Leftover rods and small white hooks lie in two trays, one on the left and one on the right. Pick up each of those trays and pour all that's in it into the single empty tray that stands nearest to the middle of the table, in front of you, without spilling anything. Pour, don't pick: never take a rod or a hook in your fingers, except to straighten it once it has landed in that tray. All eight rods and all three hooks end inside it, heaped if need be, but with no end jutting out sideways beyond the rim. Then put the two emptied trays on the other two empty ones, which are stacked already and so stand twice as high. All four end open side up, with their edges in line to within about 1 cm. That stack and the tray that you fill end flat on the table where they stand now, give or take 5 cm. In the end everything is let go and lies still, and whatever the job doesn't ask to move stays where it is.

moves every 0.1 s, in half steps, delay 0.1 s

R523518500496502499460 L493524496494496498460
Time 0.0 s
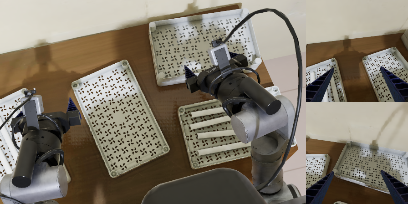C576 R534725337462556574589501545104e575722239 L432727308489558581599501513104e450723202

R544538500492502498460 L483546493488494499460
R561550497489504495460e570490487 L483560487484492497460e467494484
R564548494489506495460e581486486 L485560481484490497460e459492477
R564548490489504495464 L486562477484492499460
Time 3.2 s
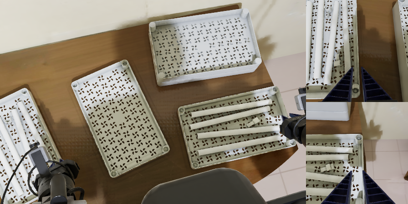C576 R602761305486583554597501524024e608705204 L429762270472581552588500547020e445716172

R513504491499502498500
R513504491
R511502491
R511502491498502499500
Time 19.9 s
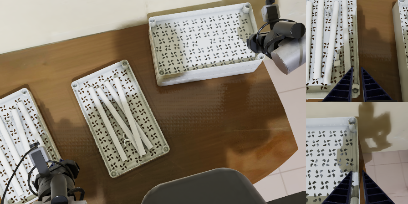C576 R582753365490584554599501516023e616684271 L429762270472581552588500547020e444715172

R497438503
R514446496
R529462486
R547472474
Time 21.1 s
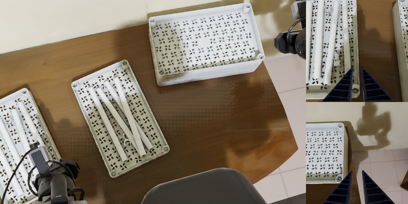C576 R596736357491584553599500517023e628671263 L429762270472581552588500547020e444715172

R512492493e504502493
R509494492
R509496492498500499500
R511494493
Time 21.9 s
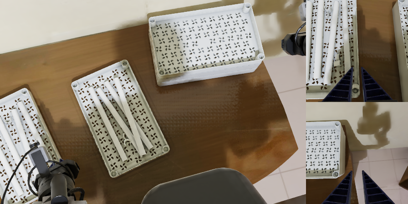C576 R599734355491584553599500517023e629670260 L429762270472581552588500547020e444715172

hold
L499514504
L498530506
L499542502
L500544500
L501528496
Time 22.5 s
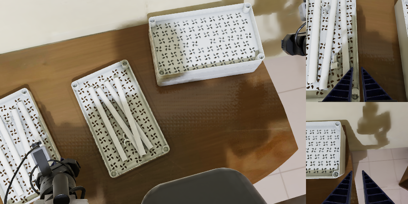C576 R599734355491584553599500517023e629670260 L429768271472580553589500546020e445715172

L501518496
L502516499
L502514499500498500481
L501506498500498500481
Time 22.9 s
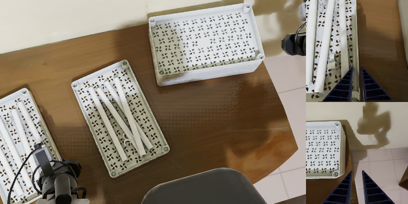C576 R599734355491584553599500517023e629670260 L429771271472581552588500547014e445715171

L502502499501500498493e494498500
hold
hold
hold
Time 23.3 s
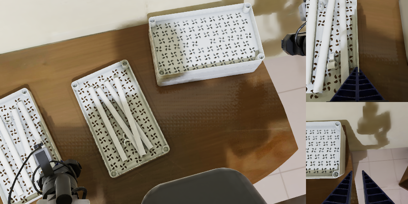C576 R599734355491584553599500517023e629670260 L428772271472580553588500547002e445715171

L501494498
L501486498
L500470500
L497458503
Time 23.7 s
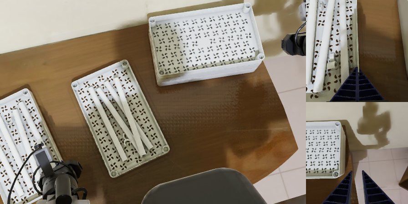C576 R599734355491584553599500517023e629670260 L429770270473581552588499547002e445715171

L496468507
L494486505
L495496503
L495496503
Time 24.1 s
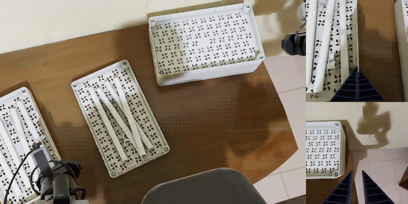C576 R599734355491584553599500517023e629670260 L429766270473581552588499547002e444715172

L495496503
L495496503
L497496503
L499496502
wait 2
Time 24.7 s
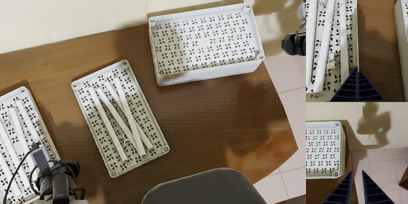C576 R599734355491584553599500517023e629670260 L429766271473581552588499547002e444715172

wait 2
L515492521501500496499
L531484543505502491499
L555472568509504484499
L565468576509506482499
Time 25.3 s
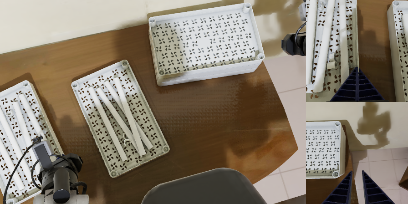C576 R599734355491584553599500517023e629670260 L433763276477581554589495546002e444717177

L574460580512506481499
L576460575511506478499
L582456568511508476499e490508562
L582450562512508474499e485502558
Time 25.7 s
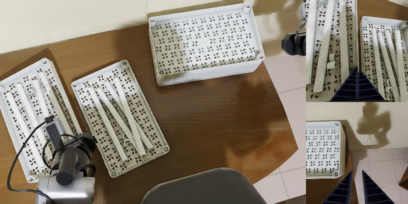C576 R599734355491584553599500517023e629670260 L448755292491578561588478541002e446721190

L583446552511508476499
L585440546512508474499
L589432537512508472499e495498544
L587428532512508472499e485494544
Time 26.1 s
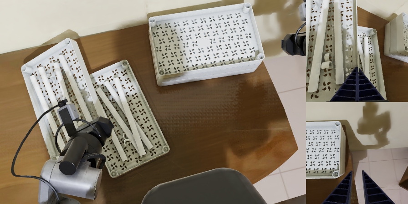C576 R599734355491584553599500517023e629670260 L465744302509573568584458534002e446722201

L587428522514510475499
L590426514512510472499
L594432505512512468499e499498518
L592440500512510466499e489496507
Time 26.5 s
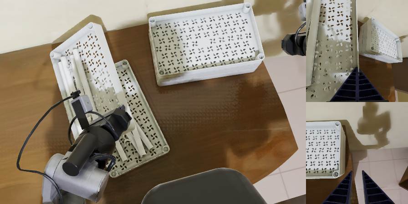C576 R599734355491584553599500517023e629670260 L483729306527563572575439525002e447722207

L583452487510510467499
L580458478508510465499
L570470468508508465499e498502449
L562478460506508464499e486496435
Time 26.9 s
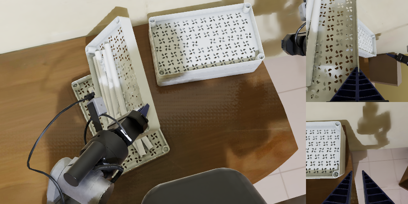C576 R599734355491584553599500517023e629670260 L499719303546549574559421515002e447722203

L550488450504506464499
L544488448505502462499
L517492457506494464499
L495492467508488467499e488472405
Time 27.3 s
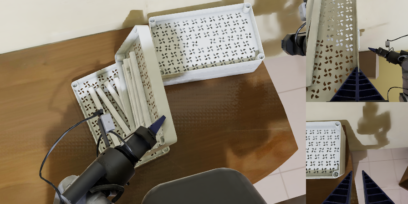C576 R599734355491584553599500517023e629670260 L509715294558530575536407509002e447721187

L475496484510482467499e482468420
L472502496512480468499
L463506497513480464499
L463506491512484458499
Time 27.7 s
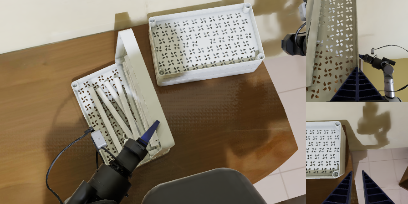C576 R599734355491584553599500517023e629670260 L503712292552505585508400501002e439713174

L445512480515488456499
L430512469520492454499e325416611
L412518458524496449499e386438598
L403524448529500444499e444470571
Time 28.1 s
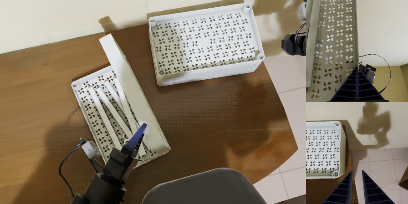C576 R599734355491584553599500517023e629670260 L494713290544486589483402493002e420705181

L419526449527504450499e488502549
L439532459523506459499
L473528484509504482499
L496512499
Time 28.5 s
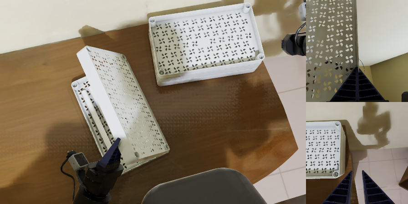C576 R599734355491584553599500517023e629670260 L480717282537459584454414478002e415704190

hold
hold
hold
hold
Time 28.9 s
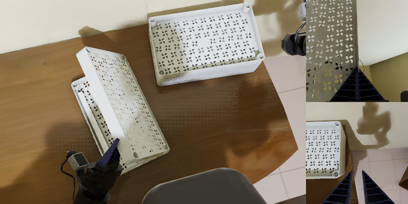C576 R599734355491584553599500517023e629670260 L480718282537459583453414478002e416705191

hold
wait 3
L504496507504504507499
L508490517511508514499
L510484528517510522499
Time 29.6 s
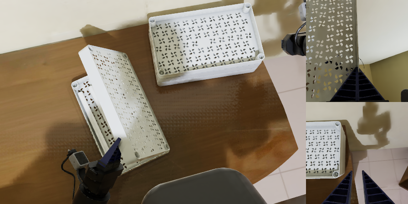C576 R599734355491584553599500517023e629670260 L481717283539457581455414477002e415705193

L513482533521512527499
L514480537523514530499
L513482539521514529499
L514482537521514527499
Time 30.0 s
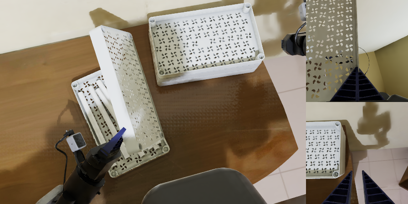C576 R599734355491584553599500517023e629670260 L484713289555455570468411468002e412702202

L515482536521514527499
L514484537521514529499
L514486537520514531499
L516490536520512531499
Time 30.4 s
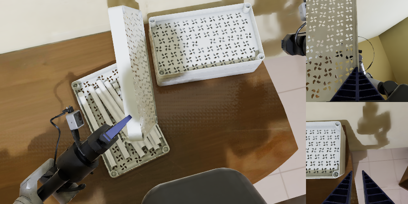C576 R599734355491584553599500517023e629670260 L488709295571457556481412457002e410698213

L516494536520512531499
L516500536518512530499
L515504536518512530499
L517506534518512530499
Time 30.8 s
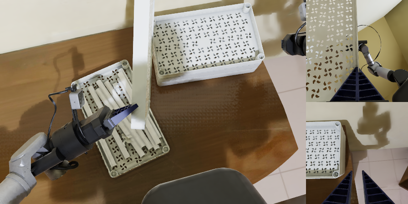C576 R599734355491584553599500517023e629670260 L493708302584467543496416446002e410692225

L517506534518512530499
L516508536518512530499
L516512536518510530499
L519512535518510530499
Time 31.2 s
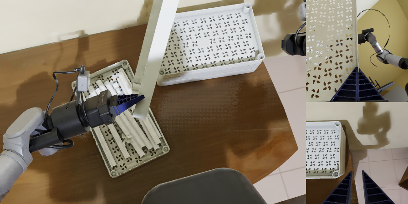C576 R599734355491584553599500517023e629670260 L497710308593482531507424435002e412686235

L519512535518512532499
L518512537518512532499
L516512536518510530499
L517514534518510530499
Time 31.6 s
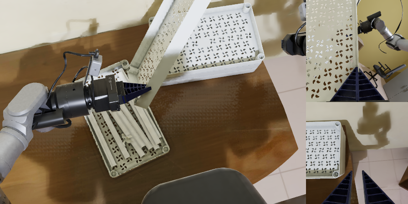C576 R599734355491584553599500517023e629670260 L501713314598501521517436425002e416680245

L516514536518510532499
L518514537518510532499
L518516537516510530499
L519518535516510530499
